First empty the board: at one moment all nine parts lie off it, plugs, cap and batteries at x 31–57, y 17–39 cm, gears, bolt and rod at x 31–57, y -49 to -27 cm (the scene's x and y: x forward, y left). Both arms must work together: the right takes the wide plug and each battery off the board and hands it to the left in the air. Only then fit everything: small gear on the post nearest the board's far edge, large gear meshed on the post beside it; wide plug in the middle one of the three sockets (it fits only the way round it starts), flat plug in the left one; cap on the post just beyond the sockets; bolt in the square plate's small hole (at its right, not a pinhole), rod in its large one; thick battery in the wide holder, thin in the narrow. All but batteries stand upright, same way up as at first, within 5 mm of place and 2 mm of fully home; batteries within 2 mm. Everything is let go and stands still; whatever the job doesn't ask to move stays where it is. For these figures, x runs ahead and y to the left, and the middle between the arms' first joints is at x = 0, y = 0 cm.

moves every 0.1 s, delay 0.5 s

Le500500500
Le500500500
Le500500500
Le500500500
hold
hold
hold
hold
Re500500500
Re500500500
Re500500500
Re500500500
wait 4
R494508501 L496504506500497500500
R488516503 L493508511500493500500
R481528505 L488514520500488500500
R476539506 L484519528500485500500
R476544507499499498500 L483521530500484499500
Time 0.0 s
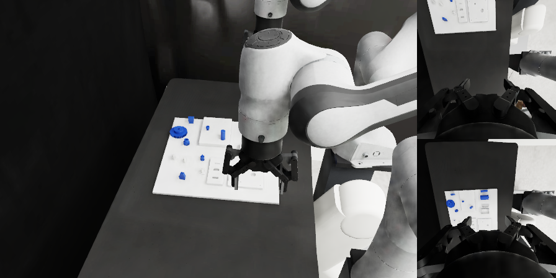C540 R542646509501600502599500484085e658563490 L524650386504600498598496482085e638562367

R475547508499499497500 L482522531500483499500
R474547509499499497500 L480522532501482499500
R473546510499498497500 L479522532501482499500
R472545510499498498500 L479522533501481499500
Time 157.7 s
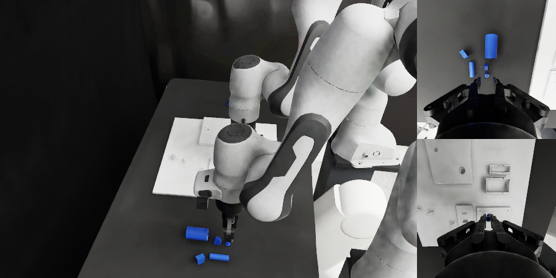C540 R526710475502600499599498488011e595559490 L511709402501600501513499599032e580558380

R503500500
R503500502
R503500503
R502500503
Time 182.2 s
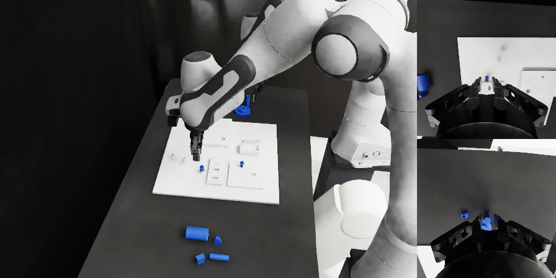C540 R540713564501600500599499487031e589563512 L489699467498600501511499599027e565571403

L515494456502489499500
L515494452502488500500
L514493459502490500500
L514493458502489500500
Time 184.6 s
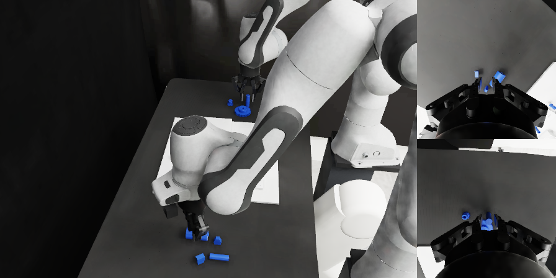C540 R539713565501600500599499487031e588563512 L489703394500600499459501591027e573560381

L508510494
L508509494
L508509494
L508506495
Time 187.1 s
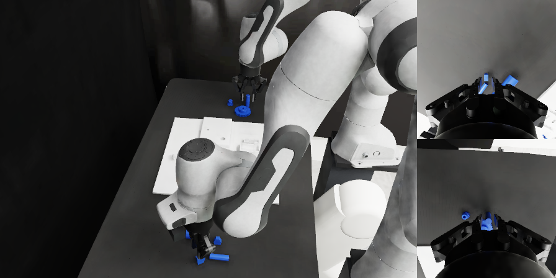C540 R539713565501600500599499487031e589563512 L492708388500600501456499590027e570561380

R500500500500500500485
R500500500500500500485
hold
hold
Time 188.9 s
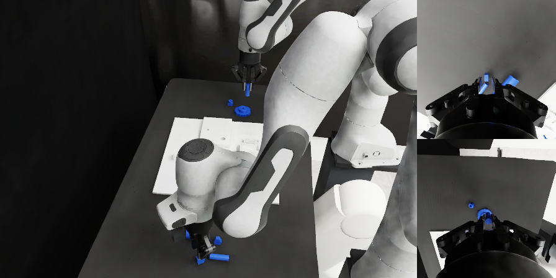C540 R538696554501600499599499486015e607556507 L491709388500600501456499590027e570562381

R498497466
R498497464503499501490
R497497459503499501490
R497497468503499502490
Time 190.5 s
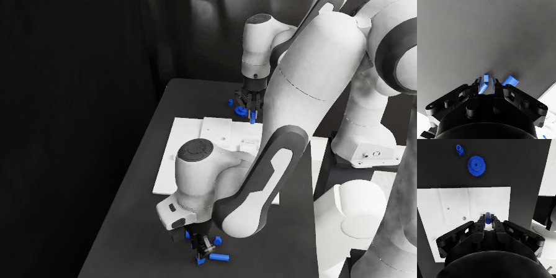C540 R538695510503600500599497487015e620554500 L491709388500600501456499590027e570562381

R495499462
R495499460
R494499455
R494499464
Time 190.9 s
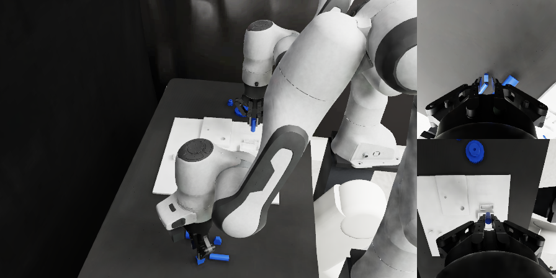C540 R537695499503600500599497487015e620554498 L491709388500600501456499590027e570562381

R492501462
R491503459
R489505454
R489506463
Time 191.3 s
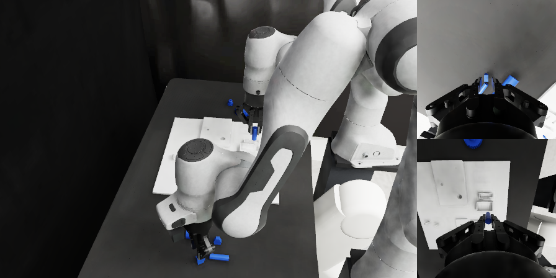C540 R537695486503600500599497487015e620554496 L491709388500600501456499590027e570562381

R489514468
R489520474
R489524477
R489523478
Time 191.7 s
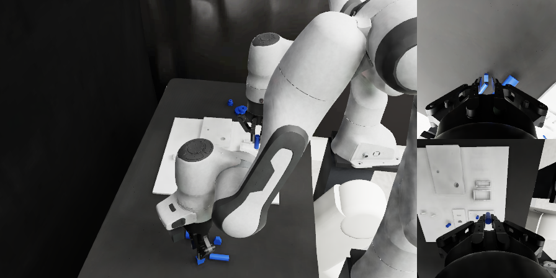C540 R538695477502600500599498487015e620554495 L491709388500600501456499590027e570562381

R489522482
R489520486
R489518489
R490516491
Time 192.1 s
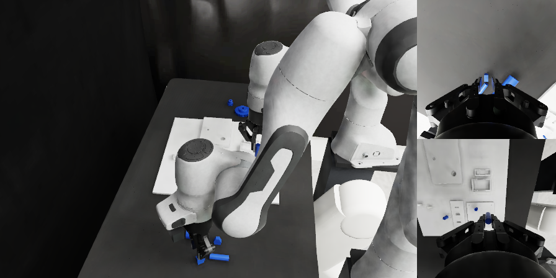C540 R537698469501600501599499487015e616554493 L491709388500600501456499590027e570562381

R490515491
R491515491
R491515491
R491512491
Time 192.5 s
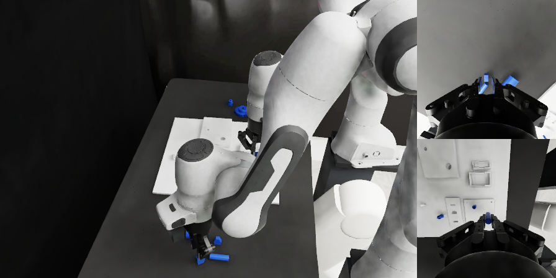C540 R537703467502600501599498487015e609555491 L491709388500600501456499590027e570562381

R491509492
R490506492
R490505492
R490504492
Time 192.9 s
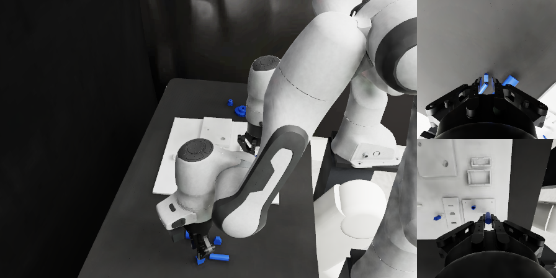C540 R537706467502600500599498486015e606556490 L491709388500600501456499590027e570562381

R491504493
R493505494
R495504497
R497503500
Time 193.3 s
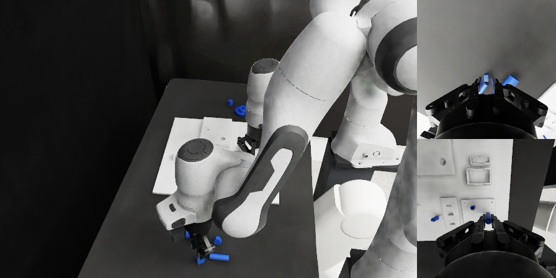C540 R537707466502600500599498486015e604556489 L491709388500600501456499590027e570562381

R498501501
R499499502
R500498502
R500498503
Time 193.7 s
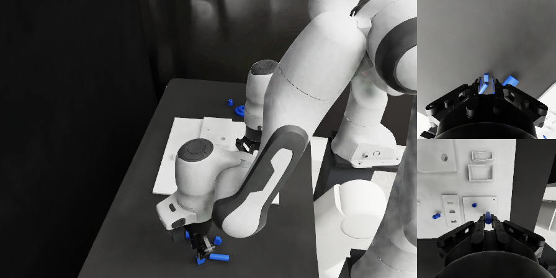C540 R535708464501600500599499487015e602557489 L491709388500600501456499590027e570562381

R500498502
R501498502
R501498501
R501498500
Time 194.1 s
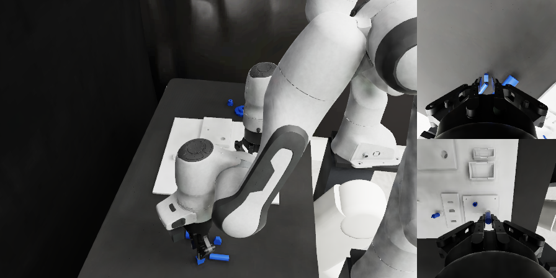C540 R535708464501600500599499487015e601557488 L491709388500600501456499590027e570562381

R501498500
R501498500
R501498501
hold
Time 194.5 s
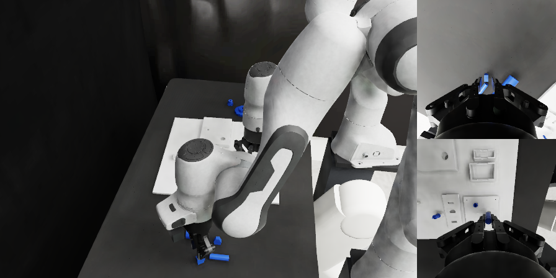C540 R534708464501600500599499487015e601557489 L491709388500600501456499590027e570562381

R502499501
R502500501
R503500501
R503501501
R503502501
R502504501
R501505501
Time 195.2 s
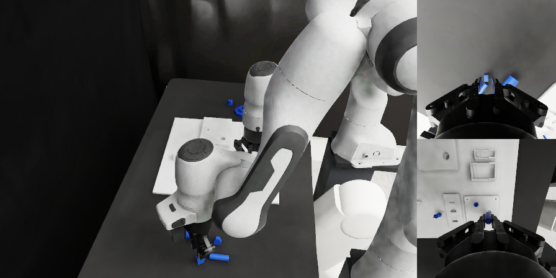C540 R534708464501600500599499487015e601557489 L491709388500600501456499590027e570562381

R500505500
R499506500
R499506500
R498507500
R498508499
R497509499
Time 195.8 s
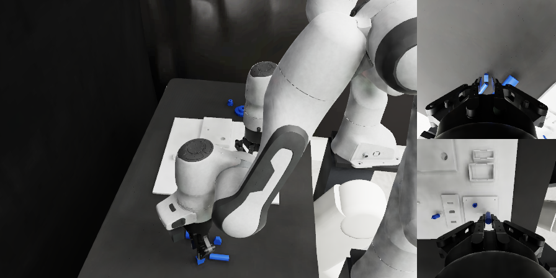C540 R535708465501600500599499487015e601557489 L491709388500600501456499590027e570562381

R497509499
R497509499
R497508499
R497507499
R497507499
R497506499
R497506499
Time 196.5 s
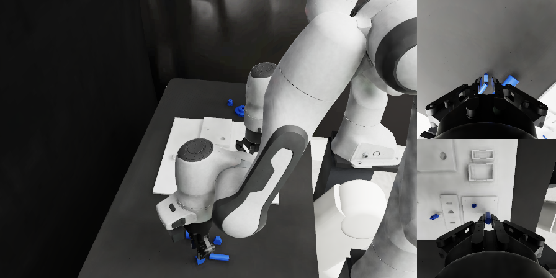C540 R536709465501600500599499488015e601557489 L491709388500600501456499590027e570562381

R498505499
R498504500
R498504500
R499503500
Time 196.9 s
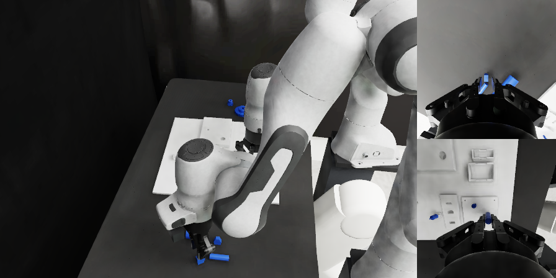C540 R535710465501600500599499488015e600557488 L491709388500600501456499590027e570562381

hold
hold
R499497500
R499496500
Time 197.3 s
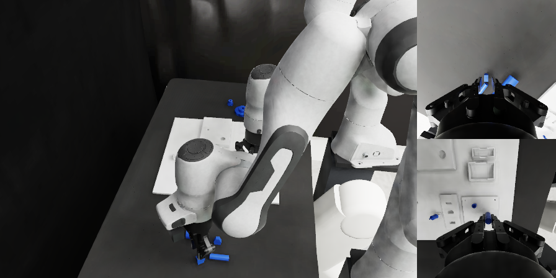C540 R535711465500600500599500487015e598558488 L491709388500600501456499590027e570562381

R499497500
R500497500
R500497500
R500497500
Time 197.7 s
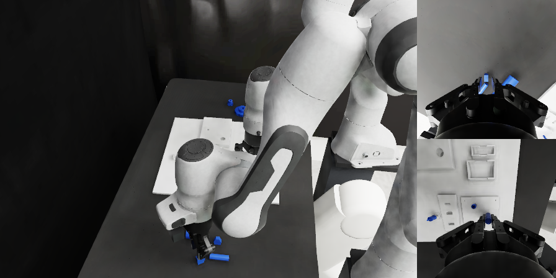C540 R535712465501600500599499487015e597558488 L491709388500600501456499590027e570562381

R500497500
R500497500
R501497500
R501498500
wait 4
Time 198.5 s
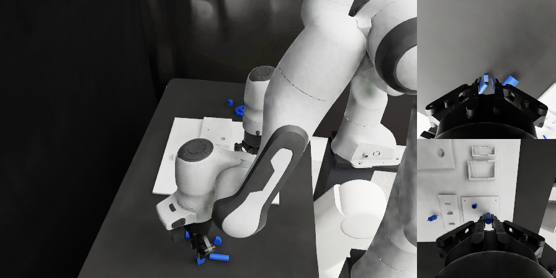C540 R535711465501600500599499487015e597558488 L491709388500600501456499590027e570562381

R501501500 L501505500
L501510500
R501502500 L502514500
R501503500 L502517500
R501503500 L502519500
R501504500 L501519500
R501504500 L501519501
R501505500 L501519502
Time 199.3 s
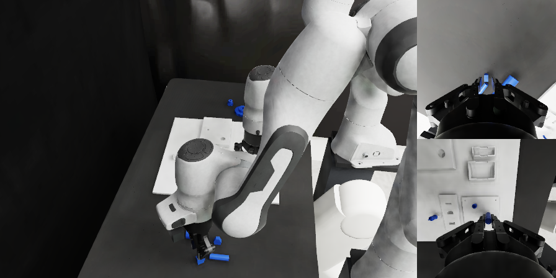C540 R535711465501600500599499487015e598558488 L492709388500600501456499590027e569562381

R501505500 L500517502
R501505500 L500513501
R501505500 L500510501
R501505500 L499508501
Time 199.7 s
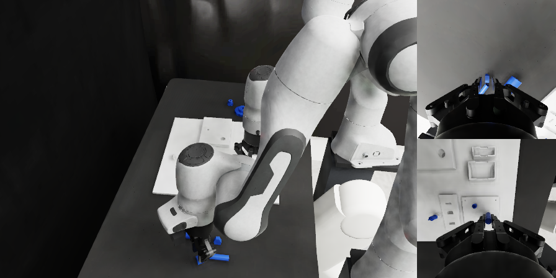C540 R535711465501600500599499487015e598558488 L492712388501600501456500590027e567563382

R501505500 L499507501
R501505500 L499507501
R500504500 L499507500
R500504500 L500506499
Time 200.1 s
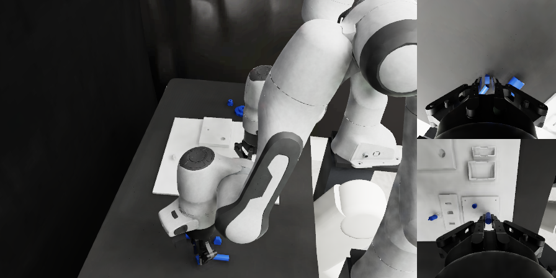C540 R535711465501600500599499487015e598558488 L493714388501600501456500590027e566564383

R500503500 L500504498
R500502500 L499501499
R500502500
R500502500 L499498501
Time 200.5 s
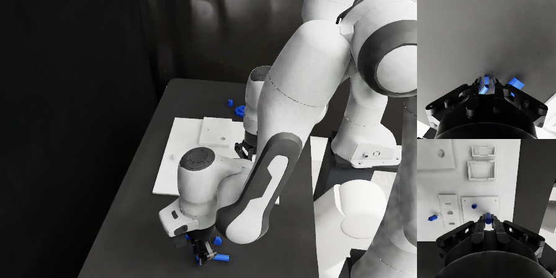C540 R535712465501600500599499487015e597558488 L492715388500600501456499590027e565564383

R500502500 L499498501
R500502500 L499498501
R500502500 L499498500
R500502500 L499498500
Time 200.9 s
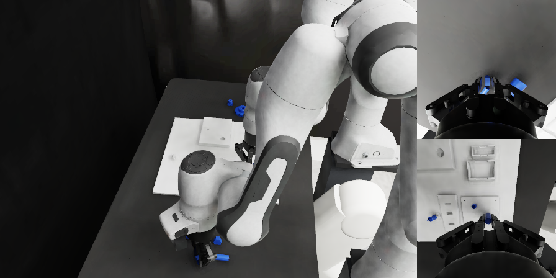C540 R535712465501600500599499487015e597558488 L493717388500600501456499590027e564565383

R500502500
R500502500
R500502500
R500502500
R500500500 L501499500500500500473
R500498500 L501499500500500500473
R500498500500500499515 L501499500500500500476
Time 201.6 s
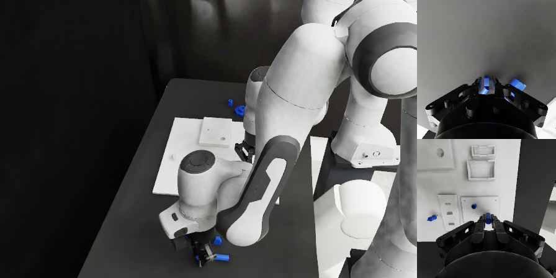C540 R535712465501600500599499487015e597558488 L492716388500600501456499590027e564565383

R500498500500500499515 L501499500500500500485
R500498500500500499515 L501499500500500500489
R499498499500500500508 L501499500500500500489
R498496498 L501499500500500500489
R497495498
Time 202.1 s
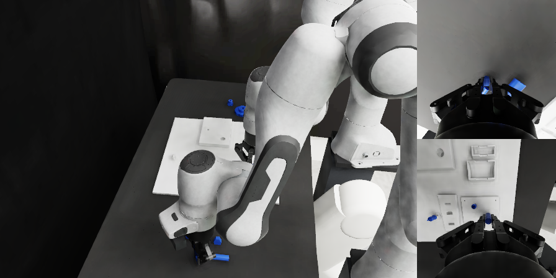C540 R535712465501600500599499487015e597558488 L492716388500600501456499590011e564565383

R497495498
R498495498
R499496499
R501497499
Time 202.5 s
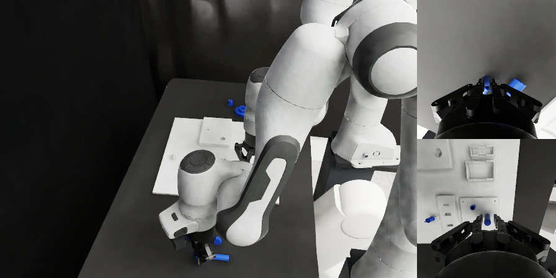C540 R535713465501600500599499487030e596559488 L492716388500600501456499590011e564565383

R502497500
R502488500 L502489500
R503479500 L502478500
R503466500 L502459504
R502455500 L503444508
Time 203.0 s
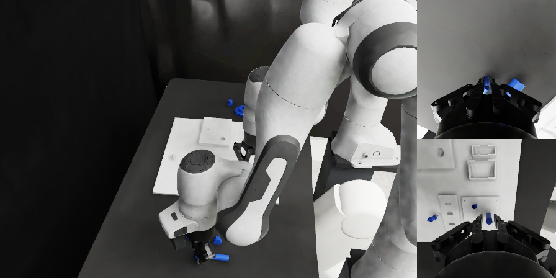C540 R534712465501600500599499487030e597558488 L492716388500600501456499590011e564565383

R501454509 L506450522499503500490
R501456519 L509462535499506500490
R500462526 L511478541499508500490
R500477538 L512492544498509499490
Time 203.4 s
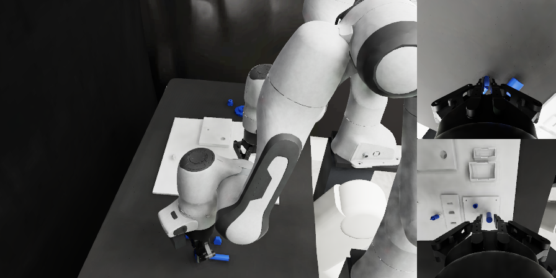C540 R534707465501600501599499487030e603557489 L491711389500600502457499590011e569562381

R499491546 L510500544498509499490
R500502552 L508502543498509499490
R502506542 L505502531498506500490
R501507542 L502502532497506500490
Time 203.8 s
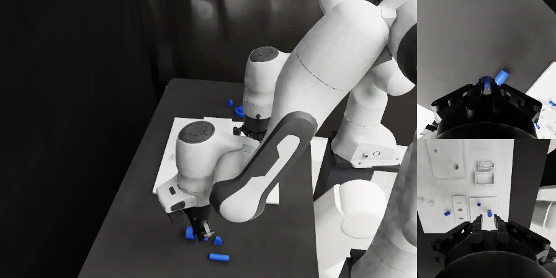C540 R533695468500600501599500487030e614555492 L492699396499600503462497592011e577559379

R499507543 L500502534497506500490
R498507549 L500502540497507500490
R498507541 L498503534498505500490
R498508543 L498504536498506499490
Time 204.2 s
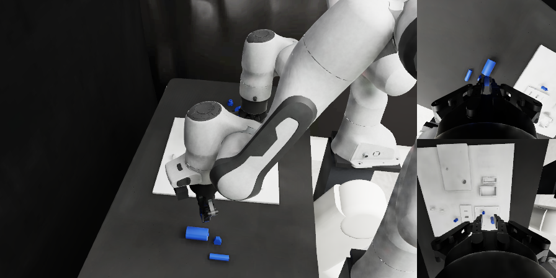C540 R532692480500600500599500486030e619554495 L496698410500600503471497596011e580558381

R497509544 L498506537497506499490
R495510550 L498507542497507499490
R495510542 L497507535497505499490
R492510544 L497508537497506499490
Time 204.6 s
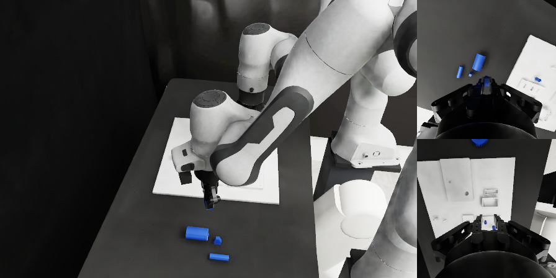C540 R531692492501600499599499485030e619554497 L499697420500600503479497598011e580558383

R490510546 L497508539497506500490
R489510551 L498507543497507500490
R490510543 L497507536497506500490
R490510545 L498508538497506500490
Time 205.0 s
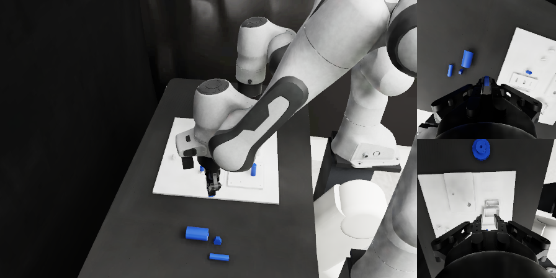C540 R531693503501600499599499485030e618554499 L500696430500600503486497599011e580559386

R490511547 L497508539497506500490
R489511552 L498508543497507500490
R491510545 L497508536497505499490
R491511546 L497511538497506499490
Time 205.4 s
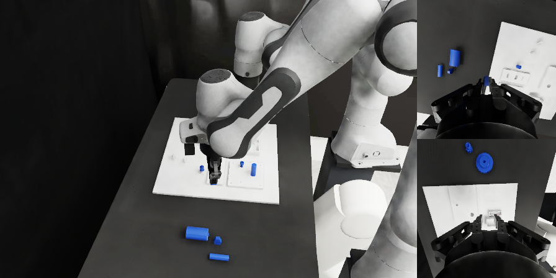C540 R530693514501600499599499485030e616554500 L502696441500600503494497600011e578560389

R491511547 L497513539497507500490
R490512552 L497515543497509500490
R491511543 L497515535497507500490
R491512545 L497521530498505500490
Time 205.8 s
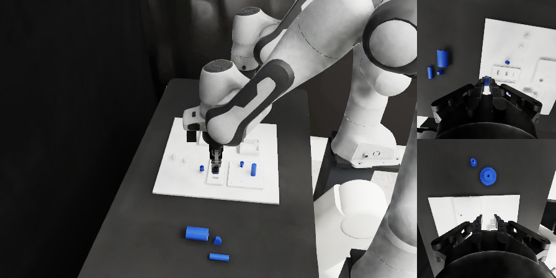C540 R528694526501600499599499486030e612555502 L503696452500600503501497600011e577561393

R490513546 L495526524498503500490
R490514551 L495531522498502500490
R492513543 L494528519
R493519542 L493529517
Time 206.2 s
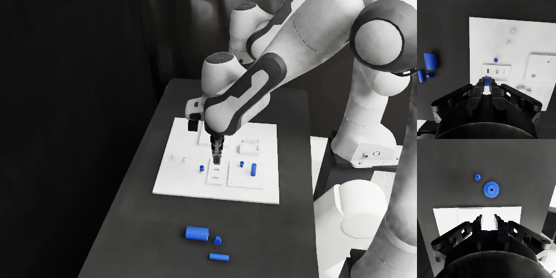C540 R527695539501600500599499486030e606556504 L505697463500600503510497599011e574564398

R493524538 L492528514
R493526537 L492527511
R493526536 L492525510
R494523531 L493521510
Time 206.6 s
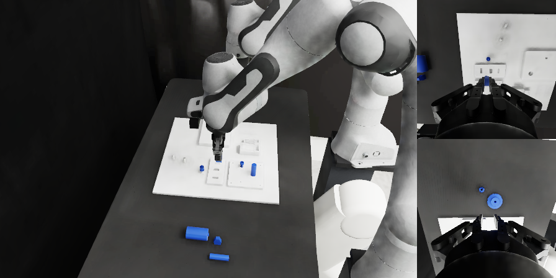C540 R525696551500600500599500486030e600558506 L506702467502600502512498599011e571566401

R495522525 L493517509
R495522519 L493513509
R496521515 L493511509
R496520513 L493510508
